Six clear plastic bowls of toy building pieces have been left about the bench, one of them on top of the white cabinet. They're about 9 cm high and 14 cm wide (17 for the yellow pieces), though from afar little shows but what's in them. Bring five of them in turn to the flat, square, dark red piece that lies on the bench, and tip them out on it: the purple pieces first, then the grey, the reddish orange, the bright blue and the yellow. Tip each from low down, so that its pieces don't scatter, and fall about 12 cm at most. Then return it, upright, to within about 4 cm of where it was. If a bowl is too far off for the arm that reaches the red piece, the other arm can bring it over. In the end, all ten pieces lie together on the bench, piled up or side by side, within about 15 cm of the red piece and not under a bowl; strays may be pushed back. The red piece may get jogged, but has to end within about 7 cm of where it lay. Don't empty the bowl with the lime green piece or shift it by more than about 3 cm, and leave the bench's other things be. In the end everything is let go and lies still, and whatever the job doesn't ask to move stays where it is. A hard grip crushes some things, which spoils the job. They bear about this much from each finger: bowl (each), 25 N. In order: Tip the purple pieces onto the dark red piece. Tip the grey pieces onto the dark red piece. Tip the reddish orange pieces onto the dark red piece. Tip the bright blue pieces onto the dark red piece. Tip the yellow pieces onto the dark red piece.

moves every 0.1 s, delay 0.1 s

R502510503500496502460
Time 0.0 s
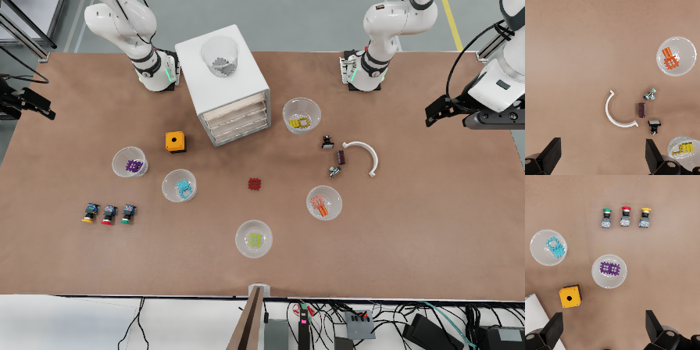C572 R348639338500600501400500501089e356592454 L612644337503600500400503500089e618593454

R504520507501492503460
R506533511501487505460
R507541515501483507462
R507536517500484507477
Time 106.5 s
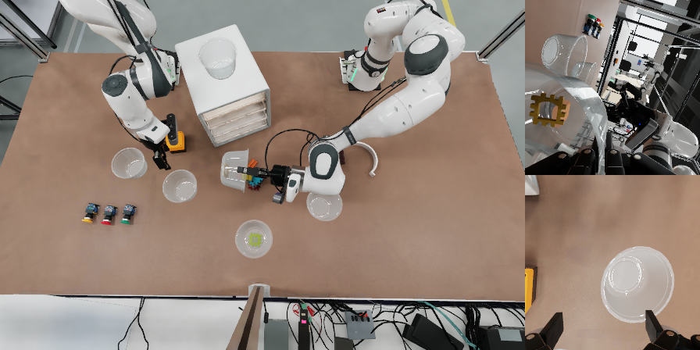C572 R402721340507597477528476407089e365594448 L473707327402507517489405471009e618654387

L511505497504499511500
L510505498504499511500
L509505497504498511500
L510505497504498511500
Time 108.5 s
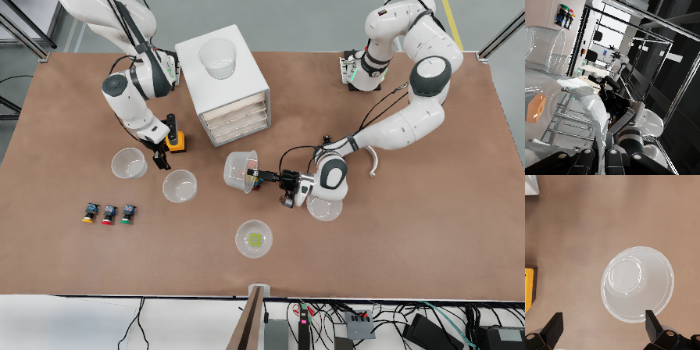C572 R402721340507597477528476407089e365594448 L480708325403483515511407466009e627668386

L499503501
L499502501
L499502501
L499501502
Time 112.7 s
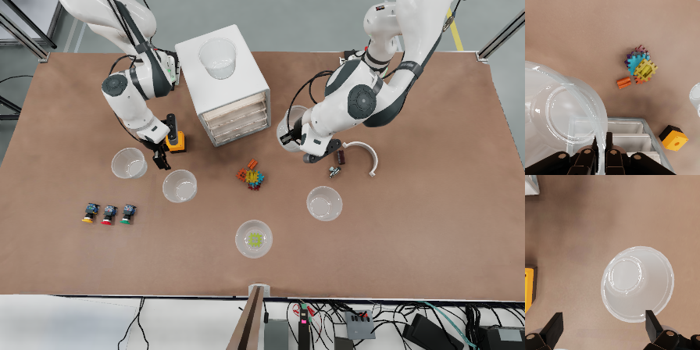C572 R402721340507597477528476407089e365594448 L514690350464591521421482442009e609602429

L516511533501497481500
L514509538501497480500
L514508541500497479500
L514508539500497480500
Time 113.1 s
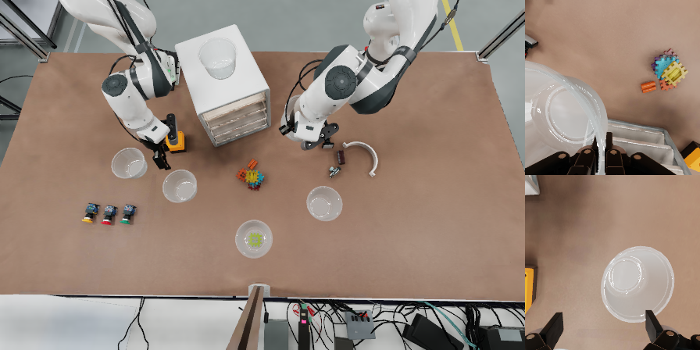C572 R402721340507597477528476407089e365594448 L517692361480595522421497438009e607600435

L513508542500496481500
L513509544499496481500
L513510544499497480500
L512519541499497482500
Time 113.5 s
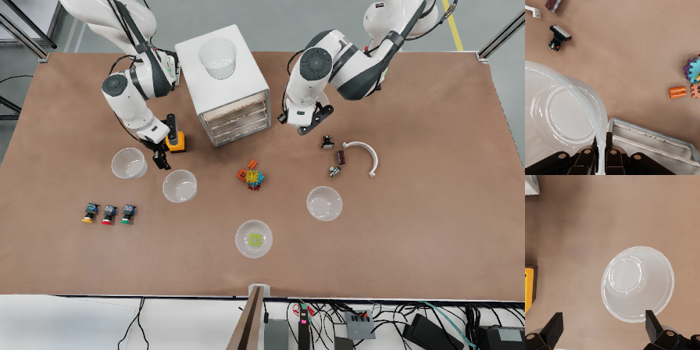C572 R402721340507597477528476407089e365594448 L518694372493597522425510435009e605598439

L510527537498498484500
L509535533499498485500
L508528522499499489500
L504533515499500492500
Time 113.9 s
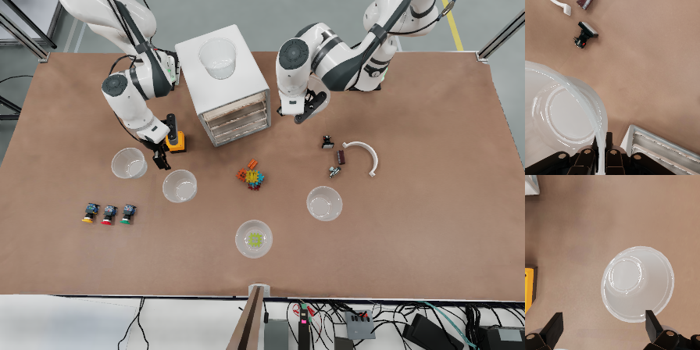C572 R402721340507597477528476407089e365594448 L521700386509597522431522432009e603597442

L501539509499501495500
L499548507499501495500
L496542506500501496500
L494545506500501497500
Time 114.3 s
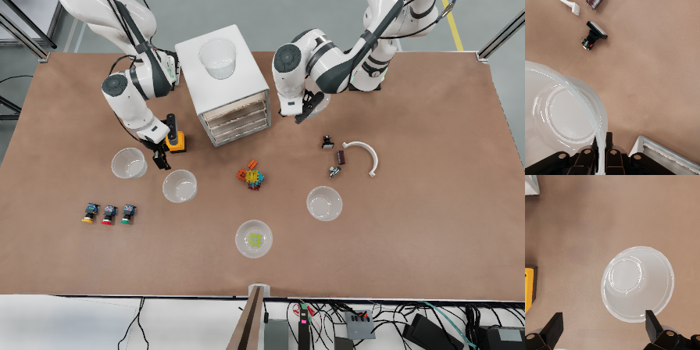C572 R402721340507597477528476407089e365594448 L523708389514597521433525430009e603598442

L493547506500501497500
L494552506500501497500
L494543505
L493545505
